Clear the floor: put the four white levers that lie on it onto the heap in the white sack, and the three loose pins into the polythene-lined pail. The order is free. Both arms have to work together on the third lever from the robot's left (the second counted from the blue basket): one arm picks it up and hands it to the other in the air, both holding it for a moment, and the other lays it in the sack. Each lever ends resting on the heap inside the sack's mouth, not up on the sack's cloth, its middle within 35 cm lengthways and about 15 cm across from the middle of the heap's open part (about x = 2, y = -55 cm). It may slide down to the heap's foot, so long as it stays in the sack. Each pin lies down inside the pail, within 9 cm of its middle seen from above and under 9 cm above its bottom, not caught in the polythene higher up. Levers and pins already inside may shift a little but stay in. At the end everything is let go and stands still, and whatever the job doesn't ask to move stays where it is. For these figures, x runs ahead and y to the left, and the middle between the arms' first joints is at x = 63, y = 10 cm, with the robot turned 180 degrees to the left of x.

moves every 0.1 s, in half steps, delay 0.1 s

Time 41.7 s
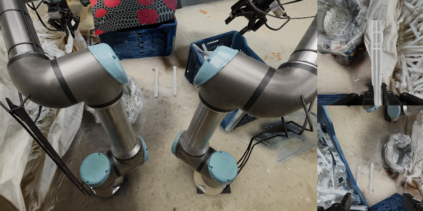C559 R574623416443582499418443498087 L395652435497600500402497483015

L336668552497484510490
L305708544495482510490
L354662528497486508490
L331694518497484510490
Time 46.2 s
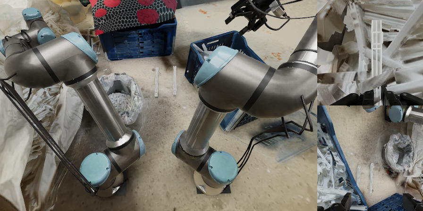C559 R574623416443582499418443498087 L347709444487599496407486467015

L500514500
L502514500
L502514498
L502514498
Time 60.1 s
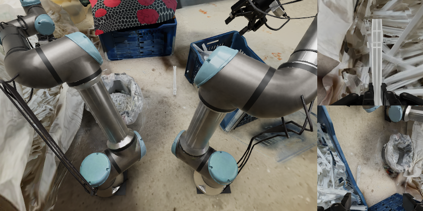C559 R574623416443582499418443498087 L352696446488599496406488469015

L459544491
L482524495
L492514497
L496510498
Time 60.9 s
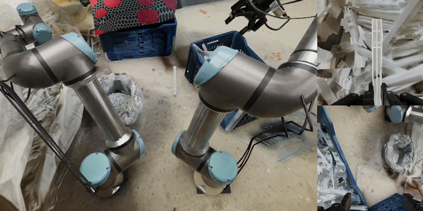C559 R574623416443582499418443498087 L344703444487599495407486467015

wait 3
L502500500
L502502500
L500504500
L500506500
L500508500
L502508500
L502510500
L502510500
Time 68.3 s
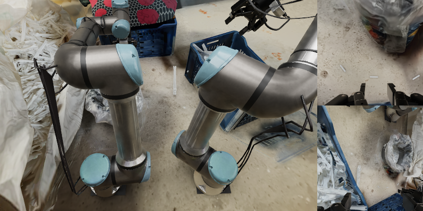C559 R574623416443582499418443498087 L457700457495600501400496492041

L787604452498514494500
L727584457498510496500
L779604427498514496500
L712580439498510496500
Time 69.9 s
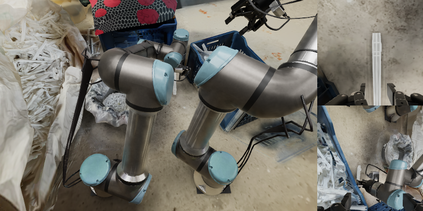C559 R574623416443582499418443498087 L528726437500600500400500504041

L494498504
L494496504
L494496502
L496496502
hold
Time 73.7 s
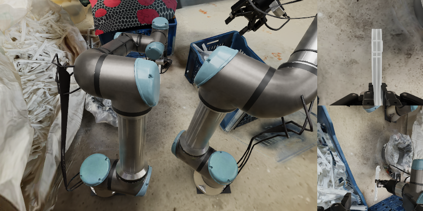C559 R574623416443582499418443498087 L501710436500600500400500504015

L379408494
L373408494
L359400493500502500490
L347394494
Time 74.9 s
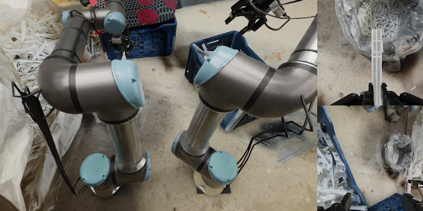C559 R574623416443582499418443498087 L455678435500600499400500506015

L385420495
L379414494502502500490
L373410494
L367406495
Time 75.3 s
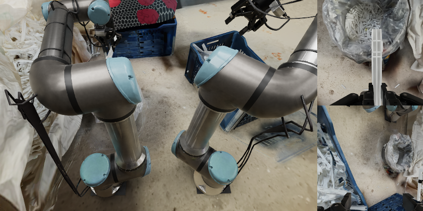C559 R574623416443582499418443498087 L440668435500600499400500506015

L363404495
L381416496
L401432494
L433454495
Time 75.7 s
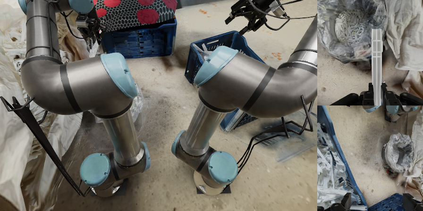C559 R574623416443582499418443498087 L425658435500600500400500507015

L458472497
L478484498
L488492499
L494494498
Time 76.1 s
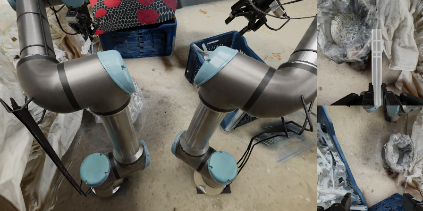C559 R574623416443582499418443498087 L418653434500600500400500507015

L498496498
hold
hold
hold
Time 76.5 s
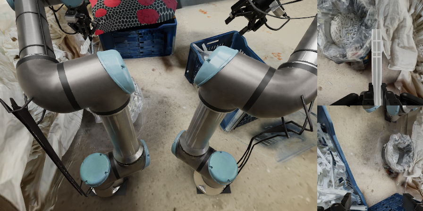C559 R574623416443582499418443498087 L418653434500600500400500507015

hold
L469518513500496502490
L385570542499482508490
L271642567499464514490
L284636560499466514490
L327610544499474510490
L266652535497464514490
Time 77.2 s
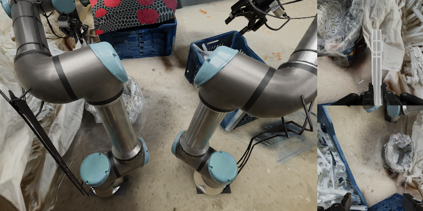C559 R574623416443582499418443498087 L399664440496600499400496497015

L319622521499472510490
L240678509497458516490
L293642501497466512490
L262670483497460514490
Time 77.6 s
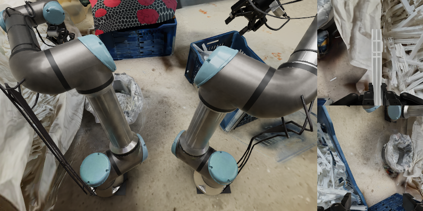C559 R574623416443582499418443498087 L374680444491600498402491484015

L324630482497470510490
L342618477499474510490
L394580483498482506490
L433552487498488504490
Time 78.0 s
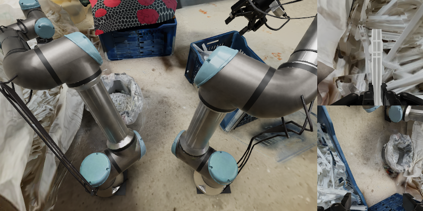C559 R574623416443582499418443498087 L351697442487599496405486471015

L463532491498494502490
L482518495
L492510499
L496506500
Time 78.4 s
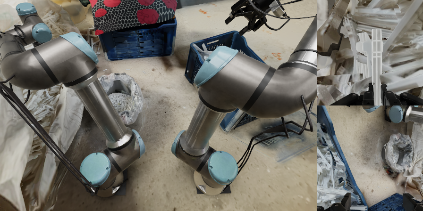C559 R574623416443582499418443498087 L345701441486599495407485467015

L498504500
hold
hold
hold
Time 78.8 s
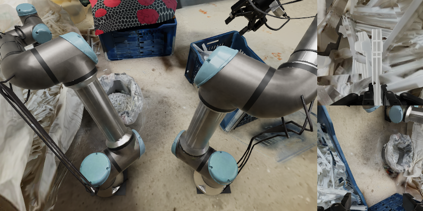C559 R574623416443582499418443498087 L344702441486599494407485467015

hold
L502500500
L502502500
L502504500
L502506500
L502508500
L502510500
L500510500
L502512500
L502512500
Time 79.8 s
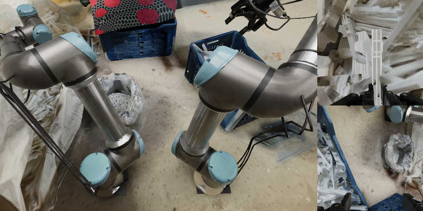C559 R574623416443582499418443498087 L344703441485599494407484467015

L502510500
L502510500
L500510500
L500510500
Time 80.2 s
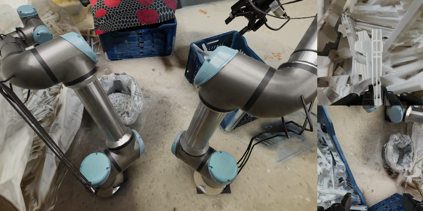C559 R574623416443582499418443498087 L344704441485599494407484467015

L500512500
L502512500
L502512500
L500500500
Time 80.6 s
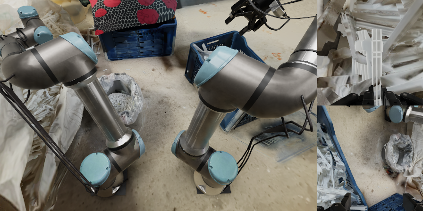C559 R574623416443582499418443498087 L344705441485599495407484467015

L500500500
hold
hold
L500498500500500500517
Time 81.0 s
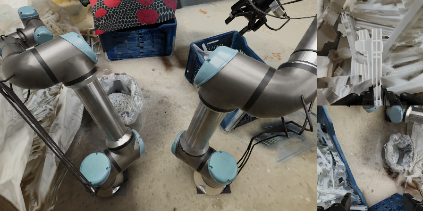C559 R574623416443582499418443498087 L344705441486599494407485467015

L500500500500500500517
L500500500500500500517
L500500500500500500517
L506476500500500500515
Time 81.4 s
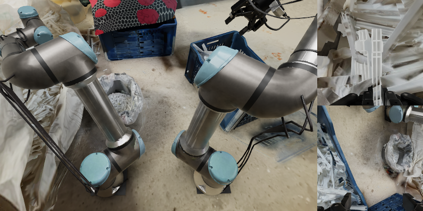C559 R574623416443582499418443498087 L344705441486599494407485467025

L514452499
L537416489500498500488
L557382481502496500488
L588370467502494500488
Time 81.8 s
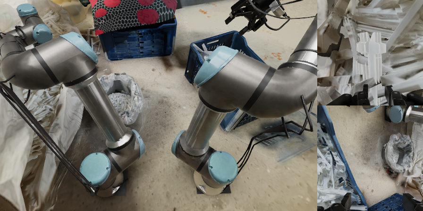C559 R574623416443582499418443498087 L346701440486599494407485467032

L611366453504490498490
L595400458504492498500
L606406449504490496500
L616408444504488496500
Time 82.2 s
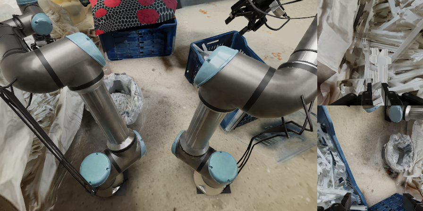C559 R574623416443582499418443498087 L357686436487599495408486464020

L623408440502488496500
L627406437502488496500
L610418445502490496500
L593432454502492498500
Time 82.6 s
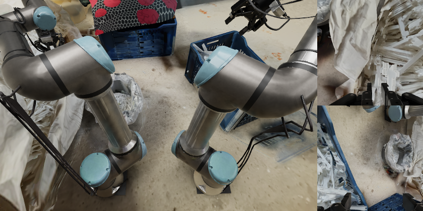C559 R574623416443582499418443498087 L370675429489599495410488459020

L564454469502494498500
L541472481
L523484488
L513492493
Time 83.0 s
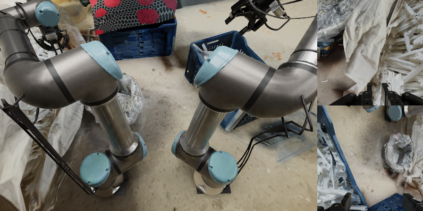C559 R574623416443582499418443498087 L379669425490599495411489457020

L508494495
L504496498
hold
hold
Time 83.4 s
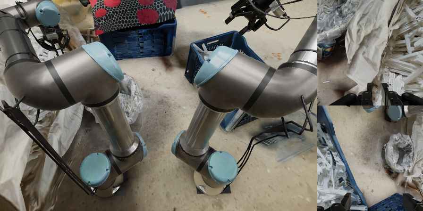C559 R574623416443582499418443498087 L380668424490599495411489456020

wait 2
L509510511
L535532539502496500500
L579568578504492498500
L634612619506486496500
L697654650507482493500
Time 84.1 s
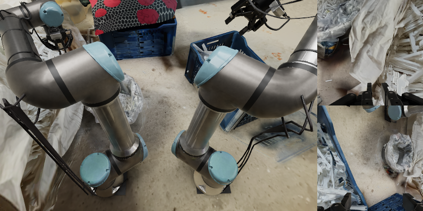C559 R574623416443582499418443498087 L384671428490599496411490455020

L671630624506484496500
L715656631505482494500
L664618593504486496500
L717648599503482494500
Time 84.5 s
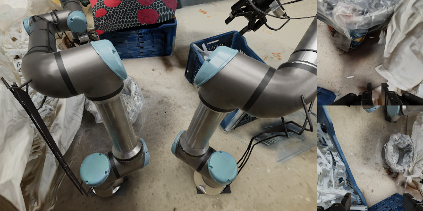C559 R574623416443582499418443498087 L406687445493600499415493449020

L668616571504486496500
L725648572503484494500
L675614550502488494500
L722642546501484492500
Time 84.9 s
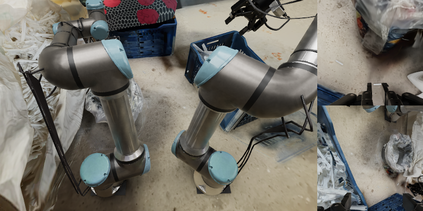C559 R574623416443582499418443498087 L429702455495600500418496443020

L671610530500488494500
L709632523500484494500
L724640510500484494500
L681614503500488496500
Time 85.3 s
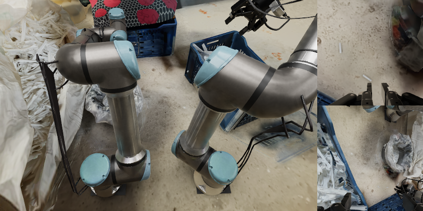C559 R574623416443582499418443498087 L452717459497600500421498438020

L674608496500488496500
L634586491500490496500
L594560492500494496500
L558540493
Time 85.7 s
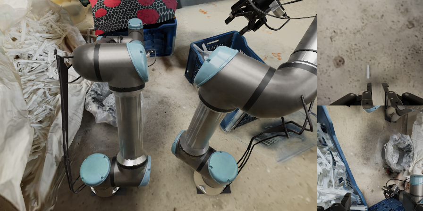C559 R574623416443582499418443498087 L473729459499600500424500435020

L532524495
L516514497
L508510499
L504508500
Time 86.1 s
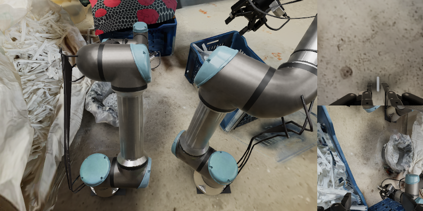C559 R574623416443582499418443498087 L479732459500600500425500434020

L502506500
hold
hold
hold
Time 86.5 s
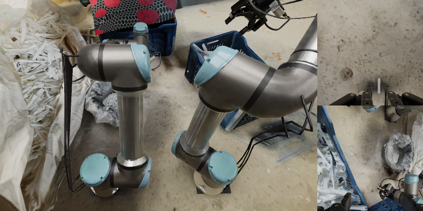C559 R574623416443582499418443498087 L479733459500600500425500434020

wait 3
L496498498
L493498493
L491498489
L491498491
L494494495
L496494496
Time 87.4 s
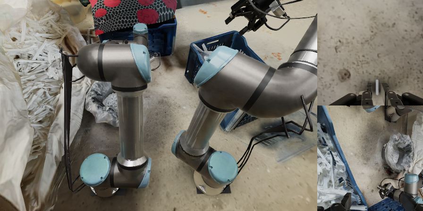C559 R574623416443582499418443498087 L479734458500600500425500434020

L498496498
L498496500
L498496500
hold
hold
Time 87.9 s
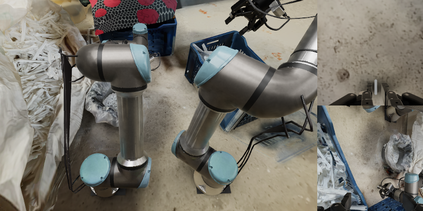C559 R574623416443582499418443498087 L478733457500600500425500434020

hold
L500502500
L500504500
L498506500
L498508500498498502500
L498510500
L498510500
L500512500
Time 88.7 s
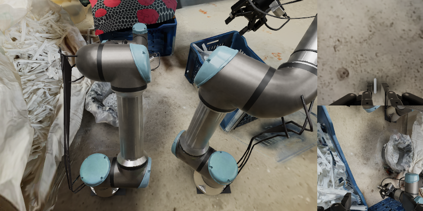C559 R574623416443582499418443498087 L478733457500600500425500433020

L502512500
L502512500
L502514500
L502514500
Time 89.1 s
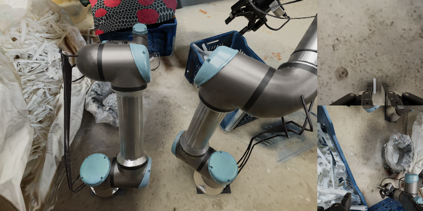C559 R574623416443582499418443498087 L477734457500600500426499433020

L502514500
L502514500
L504514500
L504514498
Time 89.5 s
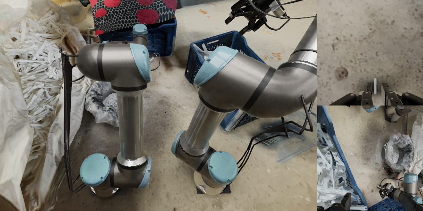C559 R574623416443582499418443498087 L477735458499600500426499433020

L504516498
L504516498
L500500500
hold
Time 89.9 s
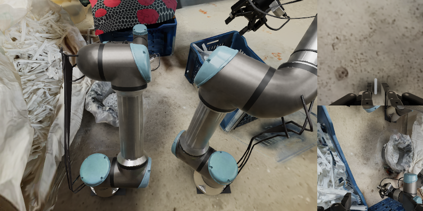C559 R574623416443582499418443498087 L477735458499600500426500433020

L500498498
L500496500
hold
hold
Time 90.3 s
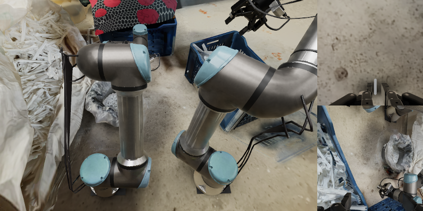C559 R574623416443582499418443498087 L477735458499600499426499433020

L502498500
L504500498
L504500496502502498500
L504500498
L504502498
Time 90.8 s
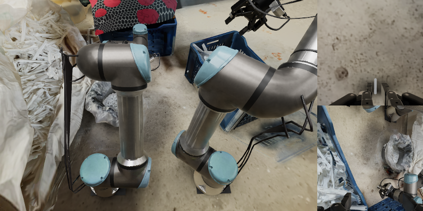C559 R574623416443582499418443498087 L477735458500600499426499433020

hold
hold
hold
hold
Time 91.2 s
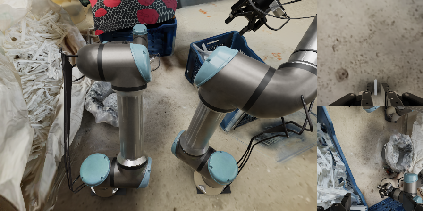C559 R574623416443582499418443498087 L478735458500600500425500434020

hold
hold
L500498500498500500479
L500498500498500500479
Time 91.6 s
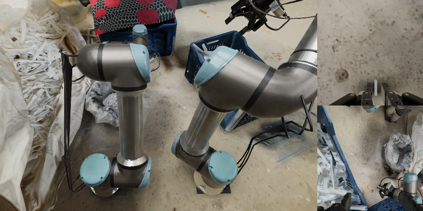C559 R574623416443582499418443498087 L478735458500600500425500434020

L500498500498500500479
hold
L500500500500500502489
hold
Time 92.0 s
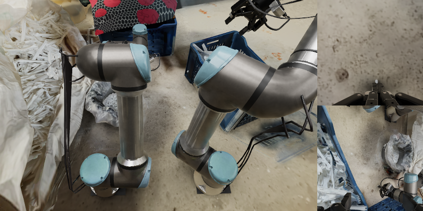C559 R574623416443582499418443498087 L478735457500600499425500434003

L498480494
L497456490
L492416477
L487380465
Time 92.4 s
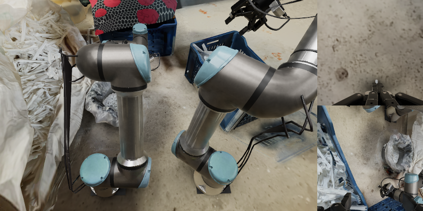C559 R574623416443582499418443498087 L477733457500600500425499434003

L477358442500496500497
L468346424500490498497
L458350401500484498497
L465388417500486498497
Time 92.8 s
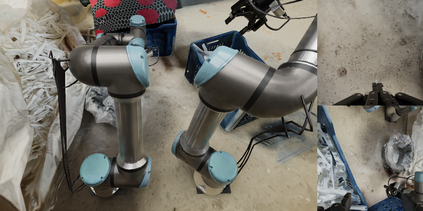C559 R574623416443582499418443498087 L475717451500600500426499433003

L462396403500480500497
L457402391500478500497
L450400374500474500497
L442394360500472500497
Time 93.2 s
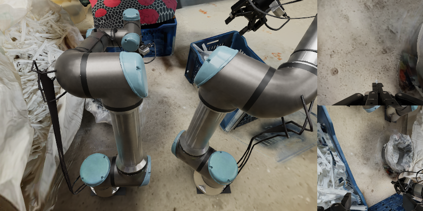C559 R574623416443582499418443498087 L470704440500600499432500427003

L455420389500478500497
L452418385500476500497
L450418382500474500497
L445408368500472500497
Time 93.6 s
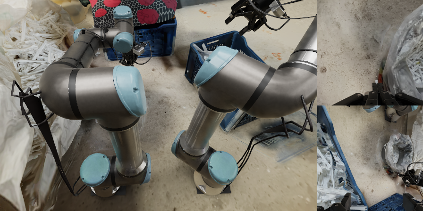C559 R574623416443582499418443498087 L464692426500600499439499420003

L440400358500470500497
L455422387500476500497
L452422384500476500497
L455424389500478500497
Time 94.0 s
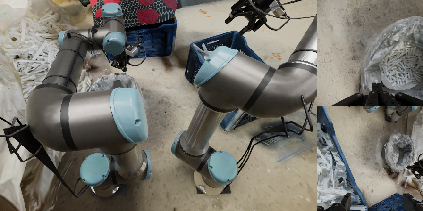C559 R574623416443582499418443498087 L458681411500600499449499414003

L452422385500476500497
L459430397500480500497
L465442411500482500497
L477460438500488500497
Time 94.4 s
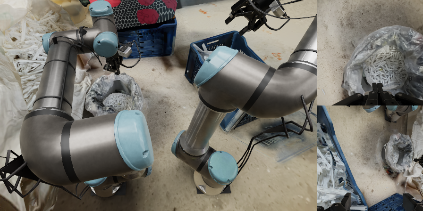C559 R574623416443582499418443498087 L452672398500600499457499410003

L485476461500492500497
L492488479
L497496488
L498500494
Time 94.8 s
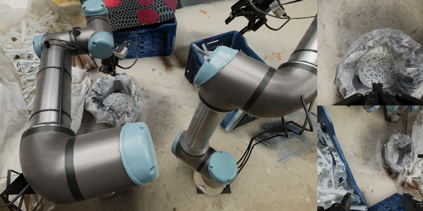C559 R574623416443582499418443498087 L450668392500600499461499408003

hold
hold
hold
hold
